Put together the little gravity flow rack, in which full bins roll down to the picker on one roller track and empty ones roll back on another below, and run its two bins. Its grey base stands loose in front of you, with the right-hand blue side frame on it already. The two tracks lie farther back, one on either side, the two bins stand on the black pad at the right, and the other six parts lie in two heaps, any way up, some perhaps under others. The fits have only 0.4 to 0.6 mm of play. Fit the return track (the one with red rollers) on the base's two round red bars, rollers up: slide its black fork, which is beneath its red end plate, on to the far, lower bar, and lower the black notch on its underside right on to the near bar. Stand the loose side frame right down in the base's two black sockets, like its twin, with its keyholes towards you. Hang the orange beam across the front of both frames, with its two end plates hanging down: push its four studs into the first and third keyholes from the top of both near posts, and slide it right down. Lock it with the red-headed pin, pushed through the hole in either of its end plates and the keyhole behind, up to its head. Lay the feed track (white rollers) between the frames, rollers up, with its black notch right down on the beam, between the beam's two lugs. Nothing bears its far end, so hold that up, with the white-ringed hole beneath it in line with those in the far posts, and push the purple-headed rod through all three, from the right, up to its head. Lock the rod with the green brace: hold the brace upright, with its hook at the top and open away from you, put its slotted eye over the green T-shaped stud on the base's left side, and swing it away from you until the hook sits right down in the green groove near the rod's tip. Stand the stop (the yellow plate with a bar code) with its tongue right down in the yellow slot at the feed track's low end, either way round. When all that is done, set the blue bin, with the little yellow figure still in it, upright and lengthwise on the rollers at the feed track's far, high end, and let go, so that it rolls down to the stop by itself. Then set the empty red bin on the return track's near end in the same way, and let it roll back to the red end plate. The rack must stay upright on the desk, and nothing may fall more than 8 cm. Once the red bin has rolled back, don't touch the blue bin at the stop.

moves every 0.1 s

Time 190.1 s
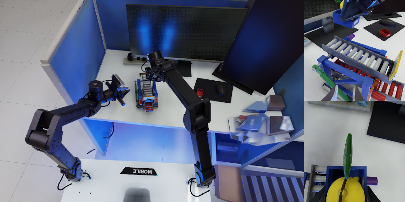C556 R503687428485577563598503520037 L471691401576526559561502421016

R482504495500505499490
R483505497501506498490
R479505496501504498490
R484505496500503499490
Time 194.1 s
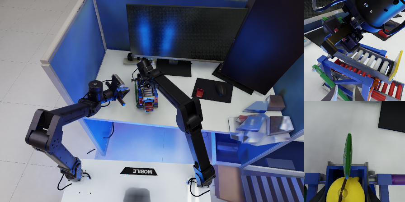C556 R493699427490576564599501514040 L471691401576526559561502421016

R499497500500500501514
R501475494500500500514
R502453488500500500507
R502450489
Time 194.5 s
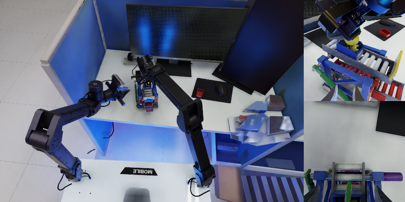C556 R493688426490576564599501514055 L471691401576526559561502421016

R502461490
R502484493
R502497496
R501502499
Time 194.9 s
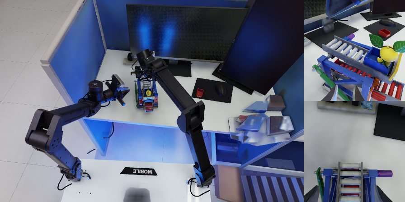C556 R494681424489576564599501515056 L471691401576526559561502421016

R500502500
hold
hold
hold
